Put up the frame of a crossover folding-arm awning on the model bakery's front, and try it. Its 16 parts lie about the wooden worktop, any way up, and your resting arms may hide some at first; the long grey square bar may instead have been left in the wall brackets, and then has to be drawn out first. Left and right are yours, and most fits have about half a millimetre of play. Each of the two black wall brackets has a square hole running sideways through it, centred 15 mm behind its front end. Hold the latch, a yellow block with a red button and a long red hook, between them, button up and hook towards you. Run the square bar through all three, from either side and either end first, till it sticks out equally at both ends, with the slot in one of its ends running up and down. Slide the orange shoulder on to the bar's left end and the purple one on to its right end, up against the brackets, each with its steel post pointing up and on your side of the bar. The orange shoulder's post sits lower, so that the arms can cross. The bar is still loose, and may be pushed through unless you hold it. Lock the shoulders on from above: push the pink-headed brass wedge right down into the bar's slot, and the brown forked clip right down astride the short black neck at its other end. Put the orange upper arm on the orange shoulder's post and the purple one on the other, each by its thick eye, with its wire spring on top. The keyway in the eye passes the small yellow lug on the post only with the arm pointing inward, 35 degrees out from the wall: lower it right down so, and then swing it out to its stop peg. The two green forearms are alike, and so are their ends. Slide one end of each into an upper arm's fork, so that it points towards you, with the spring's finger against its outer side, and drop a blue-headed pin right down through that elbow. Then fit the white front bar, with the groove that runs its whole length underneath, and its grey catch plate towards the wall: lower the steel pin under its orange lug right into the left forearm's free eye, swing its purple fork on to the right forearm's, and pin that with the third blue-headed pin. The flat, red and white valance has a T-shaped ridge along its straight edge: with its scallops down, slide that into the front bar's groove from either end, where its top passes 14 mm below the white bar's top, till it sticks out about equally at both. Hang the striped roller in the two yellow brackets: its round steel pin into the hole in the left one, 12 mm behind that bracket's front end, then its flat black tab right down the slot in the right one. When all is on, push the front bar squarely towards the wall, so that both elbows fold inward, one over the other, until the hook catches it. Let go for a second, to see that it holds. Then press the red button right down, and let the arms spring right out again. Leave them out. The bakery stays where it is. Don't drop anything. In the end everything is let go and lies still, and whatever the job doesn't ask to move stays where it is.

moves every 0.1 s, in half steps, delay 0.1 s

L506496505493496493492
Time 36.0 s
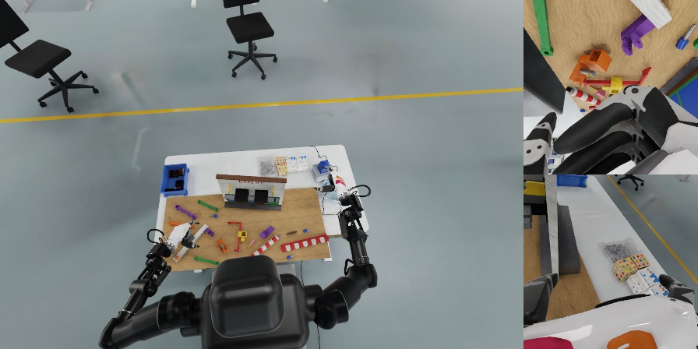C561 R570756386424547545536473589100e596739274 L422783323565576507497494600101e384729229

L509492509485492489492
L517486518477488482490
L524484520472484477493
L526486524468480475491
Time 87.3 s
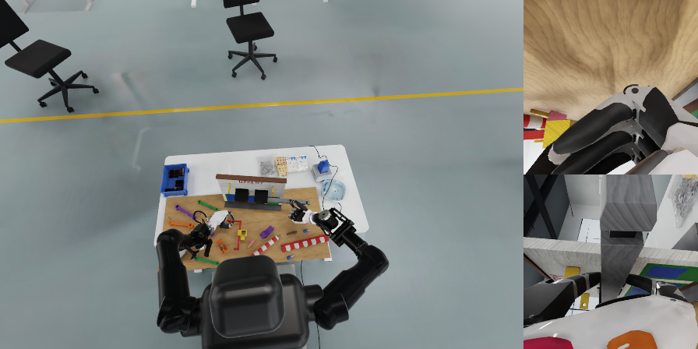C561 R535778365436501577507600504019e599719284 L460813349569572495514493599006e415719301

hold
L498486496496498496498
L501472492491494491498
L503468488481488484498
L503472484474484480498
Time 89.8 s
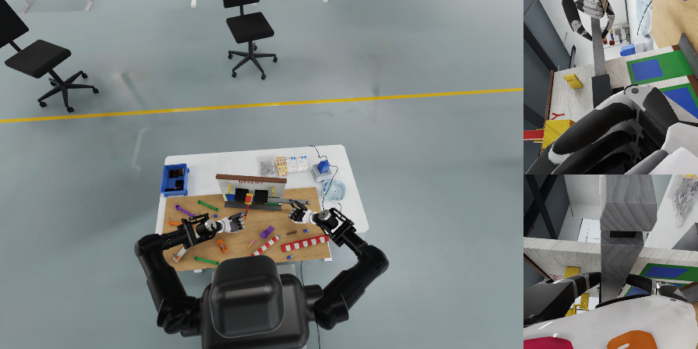C561 R535778365436501577507600504019e599719284 L482783350583496556489597523006e401716294

L517522510489486491498
L514528505492492495498
L506518501
L504506500
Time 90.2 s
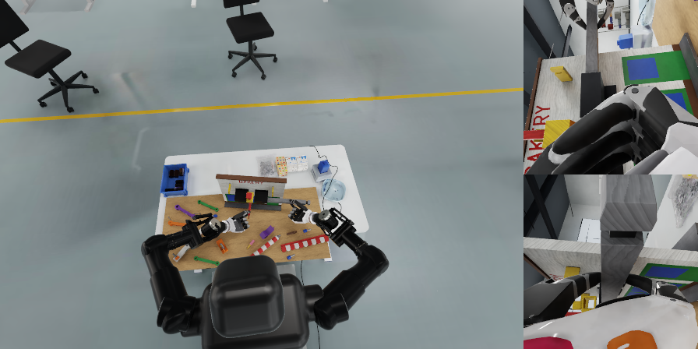C561 R535778365436501577507600504019e599719284 L485787352577496564493599515006e404720295

hold
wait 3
L502498500
L504500498500498498498
L504500498
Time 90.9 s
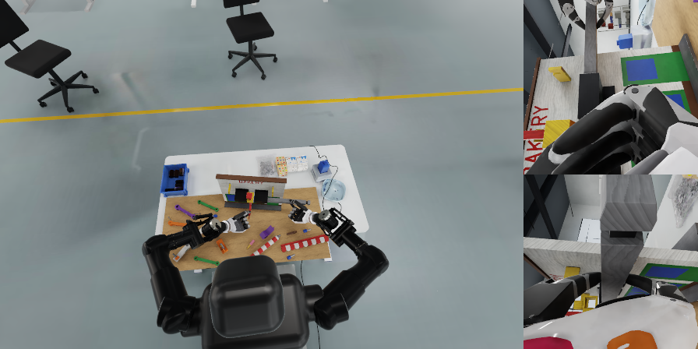C561 R535778365436501577507600504019e599719284 L485787352577495564493599515006e404721295

L504500496
L504500498
L502502498
L502504498
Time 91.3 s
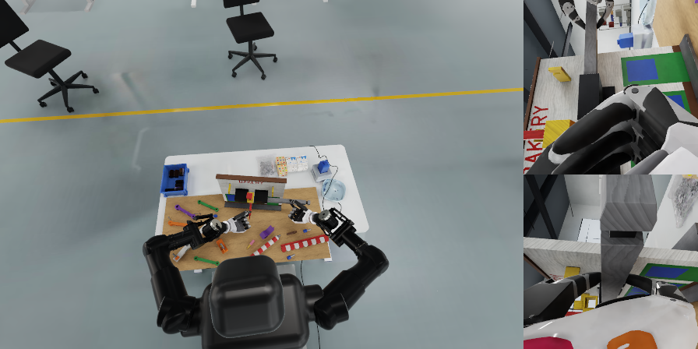C561 R535778365436501577507600504019e599719284 L486787352576495564494599515006e404721295

L500506500
L500508502
L498510502
L498510500
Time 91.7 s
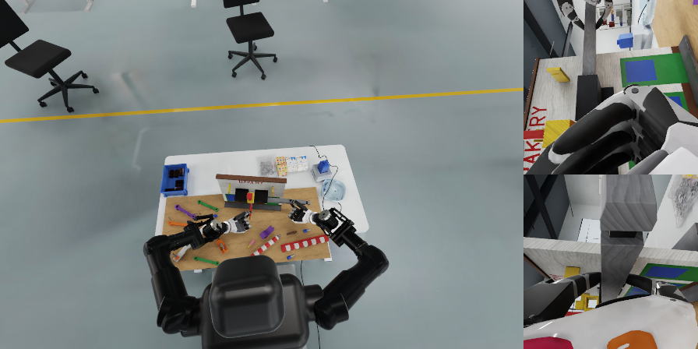C561 R535778365436501577507600504019e599719284 L486788352576495565494599515006e405722295

L498510500
L498508500
L500508500
L500510502
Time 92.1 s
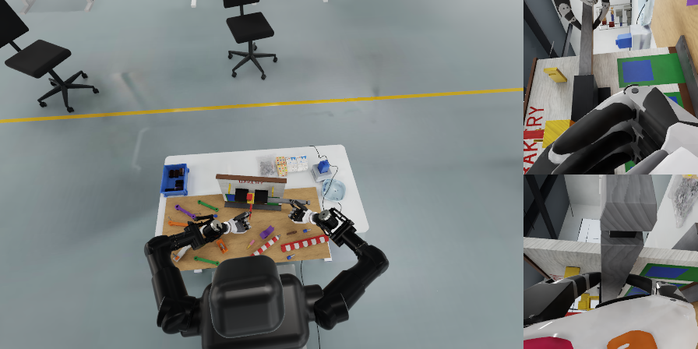C561 R535778365436501577507600504019e599719284 L486790352576495565494599515006e405723295

L498510500
L498506500
hold
hold
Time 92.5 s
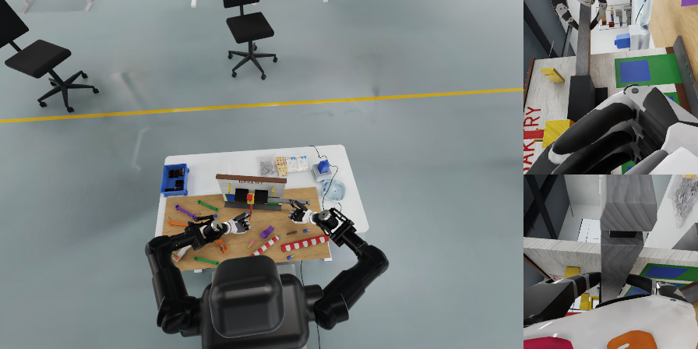C561 R535778365436501577507600504019e599719284 L486791352576495564494599515006e406723295

hold
L498506502
L500510500
L500510500
L500510500
L500510500
